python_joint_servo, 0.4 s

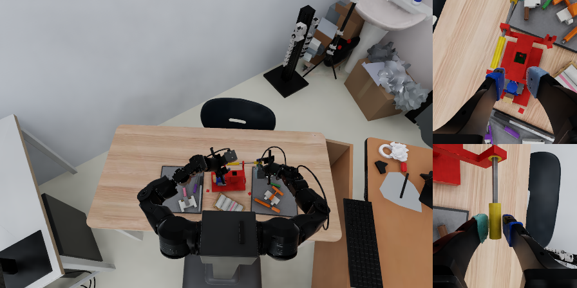R joints 46 47 -67 61 -17 16 24, 384 -153 134, 57 57 -59, 70 4 71, 13. L joints -55 -35 63 94 -53 -18 50, 332 -3 213, 28 -56 -78, -93 -34 -9, 24. Camera -111 17 1246, 47 2 -88, 2 -100 -2
right.servo_j([0.802, 0.823, -1.174, 1.071, -0.293, 0.271, 0.419])
right.gripper.move(0.013)
left.servo_j([-0.953, -0.604, 1.092, 1.642, -0.922, -0.320, 0.866])
left.gripper.move(0.024)

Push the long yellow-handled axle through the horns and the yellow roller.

right.servo_j([0.793, 0.800, -1.173, 1.114, -0.285, 0.279, 0.359])
right.gripper.move(0.000)
left.servo_j([-0.897, -0.696, 1.023, 1.822, -1.039, -0.157, 0.924])
left.gripper.move(0.025)
